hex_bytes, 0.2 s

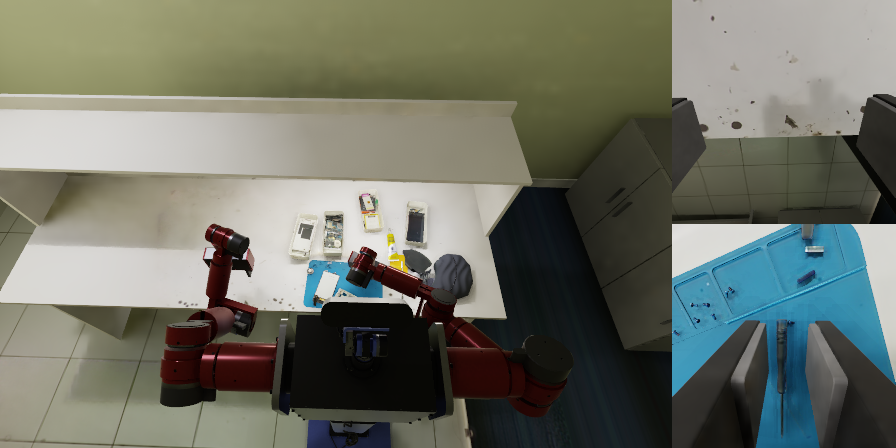R 120 1300 588, 9 98 18, 90 0 -44, 19. L -368 1194 550, 2 100 0, 100 -2 -3, 78. Camera 1329, -1 85 53, 100 1 0

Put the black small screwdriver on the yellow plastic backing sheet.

8117F080E7F8802818C5680080080080080080000D
